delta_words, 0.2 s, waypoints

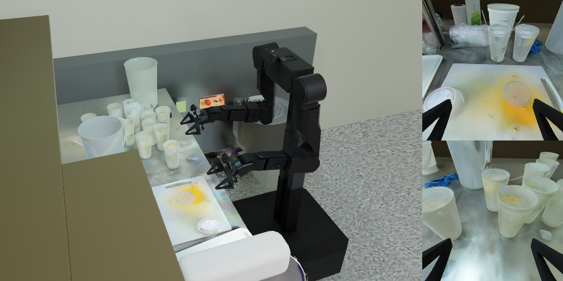R -140 1138 1783, -89 35 -29, -32 -2 95, 99. L 11 1126 1338, -88 33 -33, -36 -3 93, 99. Camera 1279, 0 56 83, 100 0 0

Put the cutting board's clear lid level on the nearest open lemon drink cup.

R down 2 near 4 tipaway 0 L left 4 down 3 away 1 tipright 1
